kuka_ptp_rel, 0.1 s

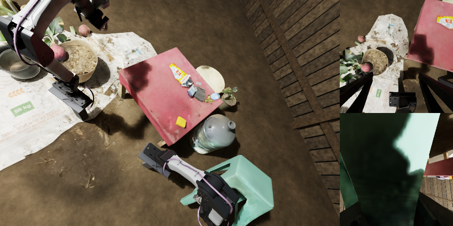R joints -107 127 70 -46 -56 73, 40 -660 389, 83 -12 -55, 13 99 -2, 44. L joints 12 74 91 -79 5 11, 277 352 682, 48 1 -88, 0 -100 -1, 90. Camera -200 -163 1264, 48 -4 -88, 52 -79 32

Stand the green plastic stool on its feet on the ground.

R: PTP_REL {A1 -0.92, A2 2.94, A3 1.39, A4 -1.92, A5 0.26, A6 -1.08}
R: GRIP(0.0)
